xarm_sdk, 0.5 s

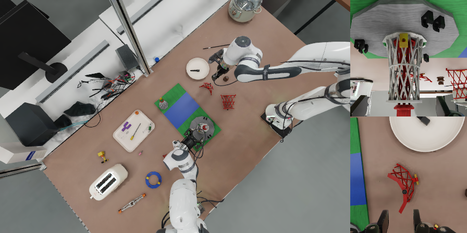R 515 -281 228, -1 12 -99, -5 -99 -12, 33. L 310 61 132, -3 -87 -49, 100 -3 0, 84. Camera 409 205 1181, 10 -9 -99, -68 -74 0
right.set_servo_cartesian([514.9, -281.1, 227.9, -173.0, 1.0, -3.0])
right.set_gripper_position(334)
left.set_servo_cartesian([310.2, 60.9, 131.8, -179.5, 60.6, 88.9])
left.set_gripper_position(844)

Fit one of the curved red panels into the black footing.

right.set_servo_cartesian([512.3, -271.7, 150.0, -172.9, 1.4, -2.8])
right.set_gripper_position(332)
left.set_servo_cartesian([310.2, 60.9, 131.8, -179.8, 60.6, 88.5])
left.set_gripper_position(847)
